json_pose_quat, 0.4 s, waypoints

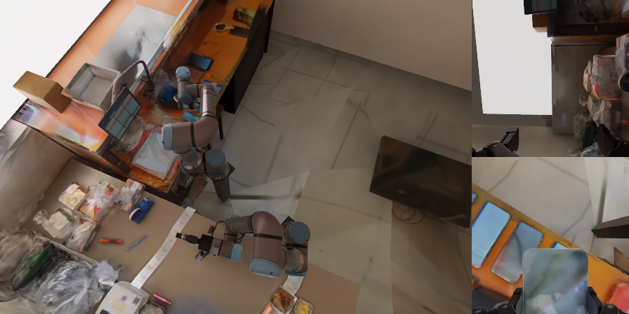R -181 -709 193, 0 0 -100, 66 75 0, 71. L 432 -131 347, 47 -88 9, 4 -8 -100, 88. Camera 296 129 1608, -26 -24 -93, -68 73 0
{"right": {"position": [-0.181, -0.709, 0.193], "rotation": [0.000, -0.351, -0.936, -0.002], "gripper": 0.071}, "left": {"position": [0.432, -0.131, 0.347], "rotation": [0.179, -0.164, 0.654, -0.716], "gripper": 0.088}}

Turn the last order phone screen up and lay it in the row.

{"right": {"position": [-0.369, -0.773, 0.151], "rotation": [0.000, -0.487, -0.873, -0.002], "gripper": 0.053}}
